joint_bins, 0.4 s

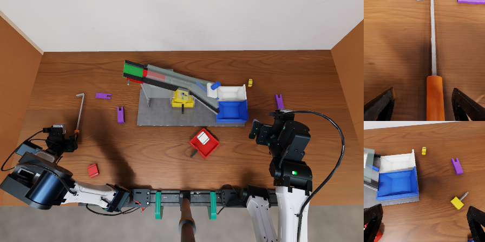R joints -10 46 46 -41 0 0, 259 -295 237, 75 -13 -65, -18 -98 0, 96. L joints 63 109 50 -2 42 53, 272 536 39, 76 2 -65, 0 -100 -3, 64. Camera 49 9 891, 32 1 -95, 0 -100 -1

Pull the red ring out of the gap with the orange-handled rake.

128 128 128 128 128 128 255 126 134 125 140 127 124 173
